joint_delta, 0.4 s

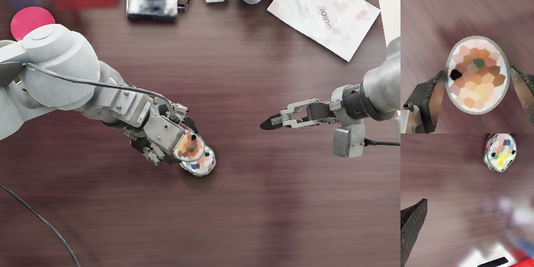R joints -89 -55 21 113 -43 33 30, 351 -219 147, 1 54 -84, -20 83 52, 89. L joints -4 -49 48 -112 -18 26 61, 327 -59 102, -14 -55 -82, -85 49 -19, 55. Camera 156 -20 872, 24 -8 -97, -2 -100 8

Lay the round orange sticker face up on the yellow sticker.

R476374491544581459377501 L416358593545577625569490
